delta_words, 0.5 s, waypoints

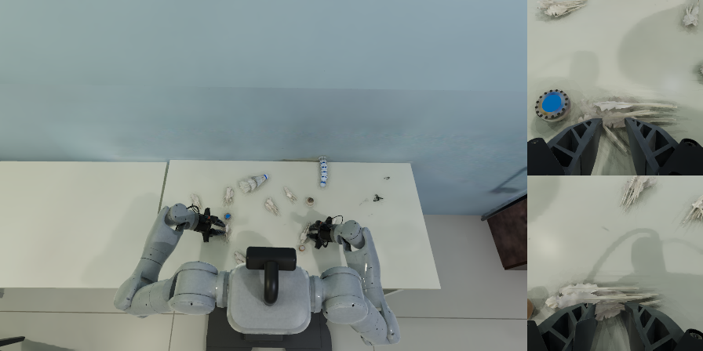R 213 1321 416, -57 76 30, 47 0 88, 25. L -171 1321 428, 67 74 3, 4 0 -100, 21. Camera 1334, 1 88 47, 100 -1 0

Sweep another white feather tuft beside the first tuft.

R left 18 away 12 tipaway 0 open 1 L right 26 up 2 away 1 ccw 9 close 1
